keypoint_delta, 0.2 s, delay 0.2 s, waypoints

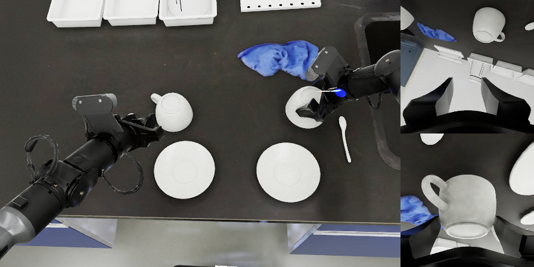R 208 758 447, -52 82 25, -55 -10 -83, 86. L -163 627 334, 35 54 77, -92 34 18, 41. Camera 853, -7 90 43, 100 7 0

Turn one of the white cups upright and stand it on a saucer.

R416434459433481447465432548 L502500483567445511518394516
